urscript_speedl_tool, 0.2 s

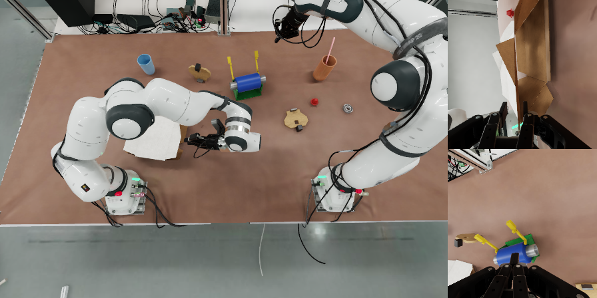R 242 764 782, -37 93 5, 92 37 -13, 1. L -186 922 329, -93 35 14, 33 94 -12, 30. Camera 1051, -1 95 30, 100 1 0

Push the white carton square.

speedl(in_tool([0.000, 0.000, 0.000, 0.00, 0.00, 0.00]), a=5) # right
rq_move(251) # right
speedl(in_tool([0.002, -0.002, -0.001, 0.00, -0.01, 0.02]), a=5) # left
rq_move(169) # left
